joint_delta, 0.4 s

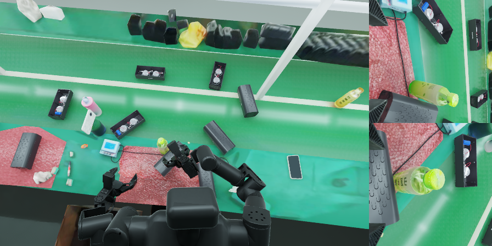R joints -36 -18 51 -118 -97 66 -71, 374 98 173, 47 42 -78, 66 -75 -1, 108. L joints 57 7 45 -160 22 49 -36, 253 327 202, 76 -23 -61, -26 -96 4, 108. Camera 79 12 1280, 39 2 -92, 5 -100 0

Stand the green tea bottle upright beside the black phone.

R477515523518501488503501
